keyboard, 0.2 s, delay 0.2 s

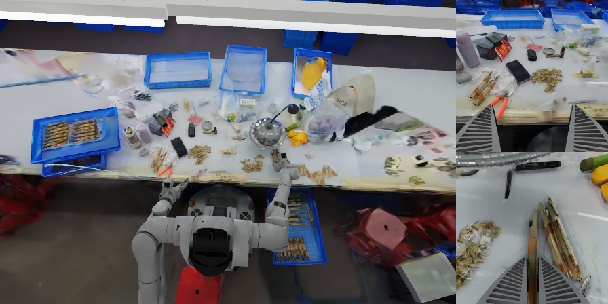R 370 1586 734, -9 84 53, 99 0 16, 16. L -273 1380 528, 6 64 76, 100 -3 -5, 118. Camera 1609, 2 89 46, 100 -2 0

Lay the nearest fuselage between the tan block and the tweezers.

R> a24 r24 s18 q7 x6
